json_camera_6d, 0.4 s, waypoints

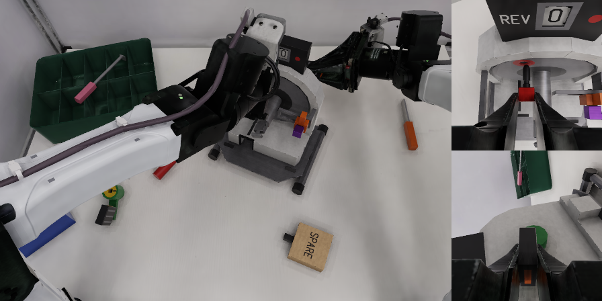R 177 -165 689, -85 -22 48, 29 57 77, 16. L 62 -109 618, 41 -46 79, 90 35 -26, 15. Camera 703, -5 -50 -86
{"right": {"position": [0.177, -0.165, 0.689], "rotation": [0.447, -0.788, 0.423, 0.286, 0.573, 0.768], "gripper": 0.016}, "left": {"position": [0.062, -0.109, 0.618], "rotation": [0.160, -0.816, -0.556, 0.899, 0.353, -0.260], "gripper": 0.015}}

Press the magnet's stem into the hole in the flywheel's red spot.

{"right": {"position": [0.177, -0.165, 0.689], "rotation": [0.438, -0.792, 0.425, 0.283, 0.570, 0.771], "gripper": 0.004}, "left": {"position": [0.063, -0.111, 0.620], "rotation": [0.162, -0.817, -0.553, 0.896, 0.356, -0.265], "gripper": 0.000}}
